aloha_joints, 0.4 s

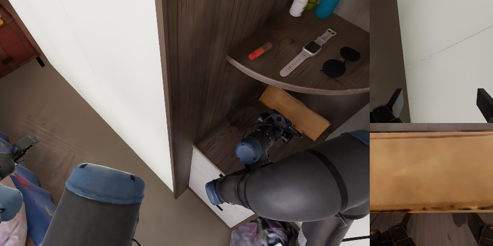R joints -68 -113 -141 21 36 46, 542 -385 116, 62 -62 -48, -71 -71 0, 69. L joints -11 -81 -134 -55 44 33, 385 515 186, 71 -12 -69, 46 -67 59, 88. Camera 61 7 996, 47 -1 -88, 1 -100 2
[-0.188, -1.406, -2.332, -0.954, 0.770, 0.576, 1.00, -1.192, -1.976, -2.462, 0.368, 0.630, 0.808, 0.79]

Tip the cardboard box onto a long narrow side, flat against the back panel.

[-0.188, -1.406, -2.333, -0.954, 0.770, 0.576, 1.00, -1.289, -1.956, -2.366, 0.348, 0.691, 0.688, 0.80]
